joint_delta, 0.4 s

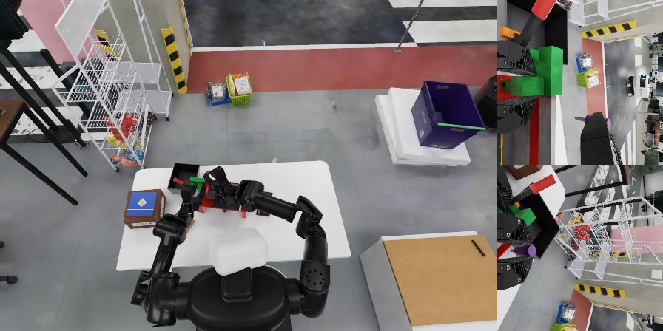R joints -68 -17 76 -88 -77 24 -35, 616 152 245, 75 51 -42, 57 -82 0, 14. L joints -7 25 -9 -116 35 47 13, 589 204 155, 89 -17 -42, -19 -98 0, 26. Camera -113 -26 1424, 55 -2 -84, -4 -100 0

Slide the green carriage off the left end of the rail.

R497511505512498496498486 L502525526517507491472490
